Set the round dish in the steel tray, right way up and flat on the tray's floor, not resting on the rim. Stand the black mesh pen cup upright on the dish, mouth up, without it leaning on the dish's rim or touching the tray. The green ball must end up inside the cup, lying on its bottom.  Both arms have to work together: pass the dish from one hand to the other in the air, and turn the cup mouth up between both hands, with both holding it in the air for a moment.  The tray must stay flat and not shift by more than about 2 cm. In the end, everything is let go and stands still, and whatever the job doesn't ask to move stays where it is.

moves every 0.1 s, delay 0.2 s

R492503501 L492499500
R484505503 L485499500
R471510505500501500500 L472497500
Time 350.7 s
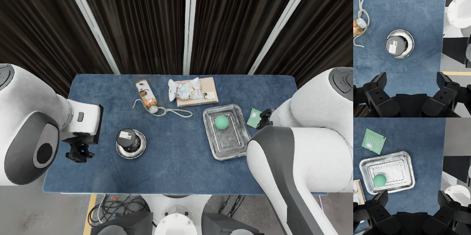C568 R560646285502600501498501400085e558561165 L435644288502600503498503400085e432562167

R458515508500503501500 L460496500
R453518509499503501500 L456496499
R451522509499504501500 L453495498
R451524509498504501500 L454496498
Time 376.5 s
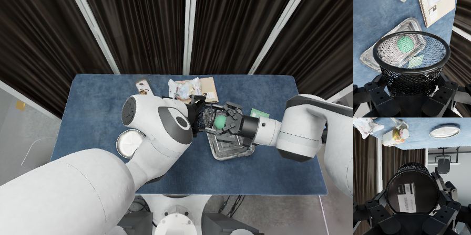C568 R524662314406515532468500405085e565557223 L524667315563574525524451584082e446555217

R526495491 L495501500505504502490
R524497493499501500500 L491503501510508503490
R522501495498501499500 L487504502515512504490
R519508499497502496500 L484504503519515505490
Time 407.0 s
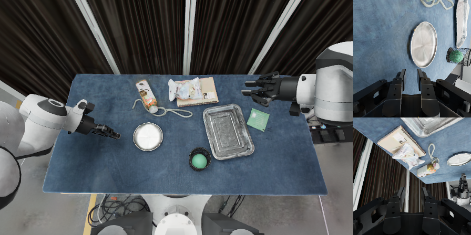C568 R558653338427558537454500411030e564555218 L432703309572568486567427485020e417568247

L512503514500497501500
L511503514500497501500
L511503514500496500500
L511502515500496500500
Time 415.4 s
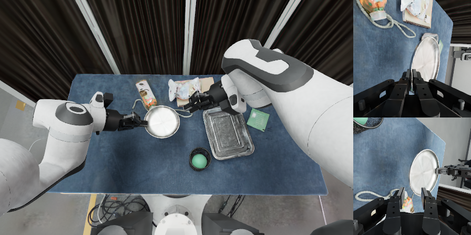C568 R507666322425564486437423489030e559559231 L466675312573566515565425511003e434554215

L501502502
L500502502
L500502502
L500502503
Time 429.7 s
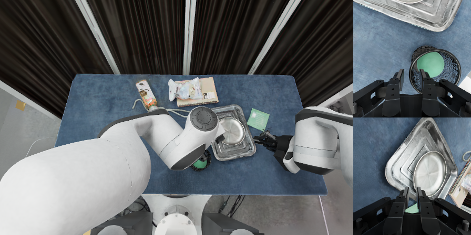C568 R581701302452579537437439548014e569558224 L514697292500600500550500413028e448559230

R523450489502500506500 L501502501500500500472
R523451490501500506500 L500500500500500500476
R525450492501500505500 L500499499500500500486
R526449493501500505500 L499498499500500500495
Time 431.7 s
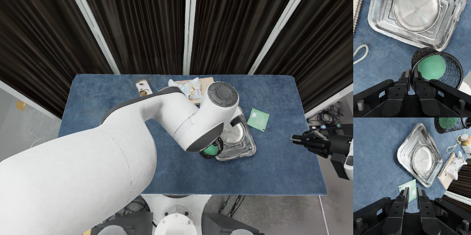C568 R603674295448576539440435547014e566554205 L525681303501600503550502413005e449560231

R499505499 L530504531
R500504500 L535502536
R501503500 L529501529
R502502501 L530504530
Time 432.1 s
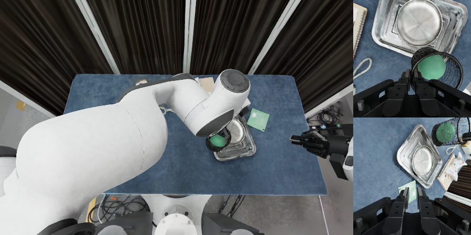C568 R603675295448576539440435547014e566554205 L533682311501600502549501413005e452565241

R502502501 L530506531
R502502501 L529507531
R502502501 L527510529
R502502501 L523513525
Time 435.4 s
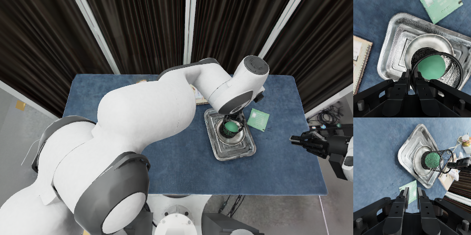C568 R603676295448576539440435547014e566554206 L551693328500600500550500413005e464584259

L506509498
L505509500
L504507502
L503506503
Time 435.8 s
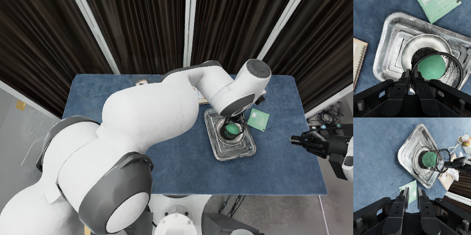C568 R603676295448576539440435547014e566554206 L552695326499600499550500413005e465585260

L503504503
L502502503
L503501503
L502501503
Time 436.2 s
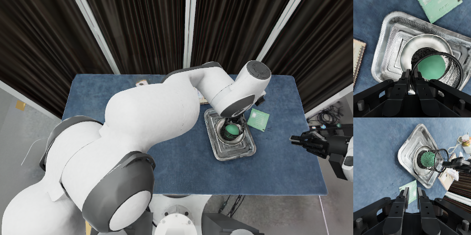C568 R603676295448576539440435547014e566554206 L552697326499600499550500413005e465586260

L503501502
L502502501
L501501500501500500517
L500501500501500500517
L500501500501500500515
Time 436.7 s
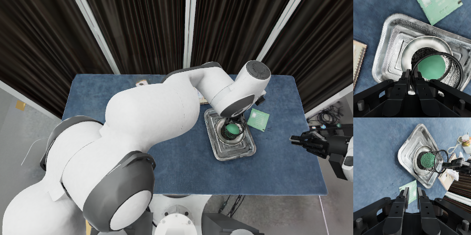C568 R603676295448576539440435547014e566554206 L553697327500600500550500413006e465586260

L499501499500500500506
L498501499
L498501499
hold
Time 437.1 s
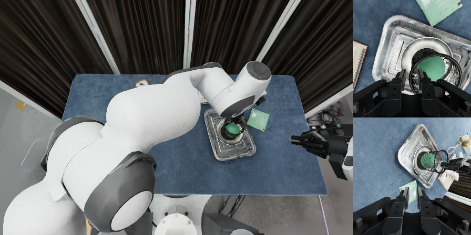C568 R603676295448576539440435547014e566554206 L553697327500600501550501413022e465586260

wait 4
L499495499
L499490499
L498478499
L497465499
L489452498
L481442496
L472439495
L464440493
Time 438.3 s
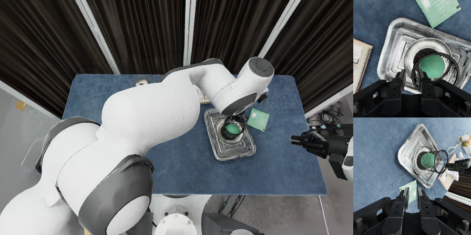C568 R603676295448576539440435547014e566554206 L553691328500600503550502414022e464583258

L465452491497502500500
L470464488497502500500
L480479487497502500500
L488489485497502500500
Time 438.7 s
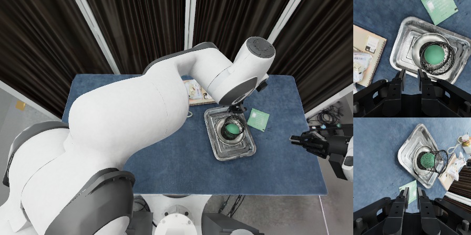C568 R603676295448576539440435547014e566554206 L546675330500600503551503414022e459576253

L493495486496502500500
L495497487496502500500
L496496489496502500500
L496495490497502500500
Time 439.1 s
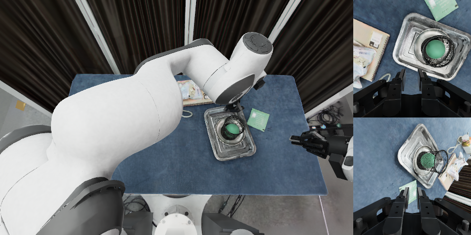C568 R603676295448576539440435547014e566554206 L543672329500600504551503414022e457573250

L496495492498502500500
L496495495
L497497497
L498499499
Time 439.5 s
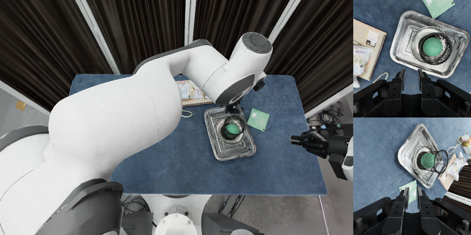C568 R603676295448576539440435547014e566554206 L542671327500600501550501413022e457572250

hold
hold
hold
L502501501
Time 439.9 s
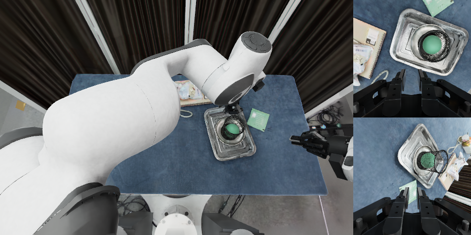C568 R603676295448576539440435547014e566554206 L541670327499600501550501413022e456571249

L502500501
L502500501
L502500501
L502500501
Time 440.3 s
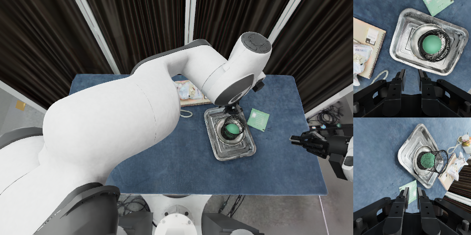C568 R603676295448576539440435547014e566554206 L541671326499600501550501413022e456571249

L502500502
L501500502
L501500502
L502500502
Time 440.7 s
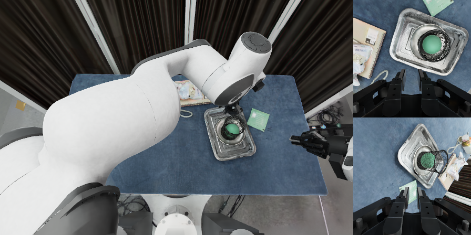C568 R603676295448576539440435547014e566554206 L541671326499600501550501413022e456571249

L502500502
L501500502
L501500502
L501501502
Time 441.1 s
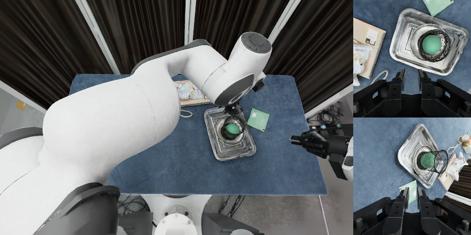C568 R603676295448576539440435547014e566554206 L541671326499600501550501413022e456571249

L501501501
done
